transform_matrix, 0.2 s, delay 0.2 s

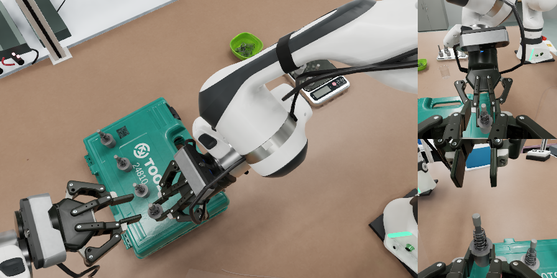R 322 15 176, 6 86 -50, 100 -8 -1, 26. L 326 56 270, -13 -88 -47, -99 14 0, 36. Camera 152 15 810, 36 -24 -90, -53 -85 1
right matrix: 0.049 0.997 0.061 0.322 0.502 -0.077 0.862 0.015 0.864 -0.011 -0.504 0.176; gripper: 0.026
left matrix: -0.062 -0.990 -0.125 0.326 -0.463 0.140 -0.875 0.056 0.884 0.003 -0.467 0.270; gripper: 0.036

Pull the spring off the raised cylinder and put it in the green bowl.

right matrix: 0.070 0.990 0.126 0.319 0.466 -0.144 0.873 0.013 0.882 -0.003 -0.471 0.209; gripper: 0.000
left matrix: -0.062 -0.990 -0.124 0.326 -0.463 0.139 -0.876 0.056 0.884 0.003 -0.467 0.270
